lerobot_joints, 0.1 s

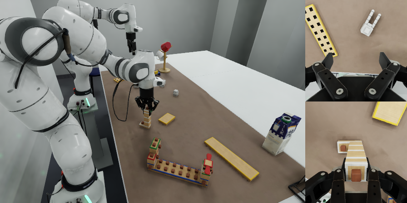R joints 17 -16 14 -146 3 129 -17, 361 -182 104, 0 -2 -100, 73 -68 1, 32. L joints 34 -30 -30 -127 -15 100 9, 421 404 277, 0 0 -100, 7 -100 0, 87. Camera 146 -903 647, 28 80 -53, 95 -33 0
{"right_j1.pos": 17.3, "right_j2.pos": -16.2, "right_j3.pos": 14.1, "right_j4.pos": -145.5, "right_j5.pos": 3.2, "right_j6.pos": 129.1, "right_j7.pos": -17.1, "right_grip.pos": 36, "left_j1.pos": 33.7, "left_j2.pos": -30.1, "left_j3.pos": -30.3, "left_j4.pos": -126.8, "left_j5.pos": -15.3, "left_j6.pos": 100.0, "left_j7.pos": 8.7, "left_grip.pos": 100}

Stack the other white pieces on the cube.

{"right_j1.pos": 17.5, "right_j2.pos": -16.3, "right_j3.pos": 13.6, "right_j4.pos": -149.2, "right_j5.pos": 5.0, "right_j6.pos": 132.7, "right_j7.pos": -17.1, "right_grip.pos": 0, "left_j1.pos": 33.7, "left_j2.pos": -30.1, "left_j3.pos": -30.3, "left_j4.pos": -126.8, "left_j5.pos": -15.3, "left_j6.pos": 100.0, "left_j7.pos": 8.7, "left_grip.pos": 100}
